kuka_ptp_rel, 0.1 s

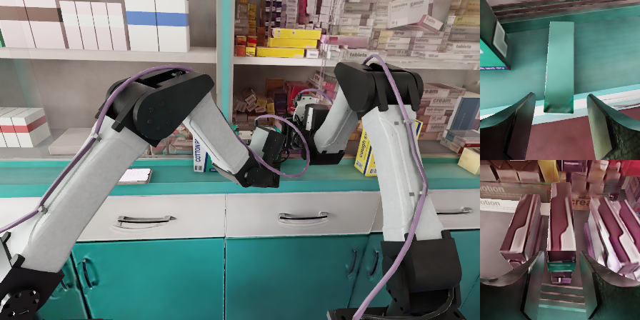R joints 4 132 70 59 -3 0, 603 -218 71, 99 12 -5, 12 -99 0, 40. L joints -48 137 83 27 -36 -16, 456 -105 2, 92 -15 -36, -16 -99 -1, 58. Camera -250 8 406, 89 -8 -44, -7 -100 3

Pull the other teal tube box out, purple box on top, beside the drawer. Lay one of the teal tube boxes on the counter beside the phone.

R: PTP_REL {A1 0.00, A2 -0.03, A3 -0.07, A4 0.00, A5 0.00, A6 -0.01}
R: GRIP(40.0)
L: PTP_REL {A1 -0.02, A2 -0.07, A3 -0.01, A4 -0.06, A5 -0.02, A6 0.01}
L: GRIP(57.9)
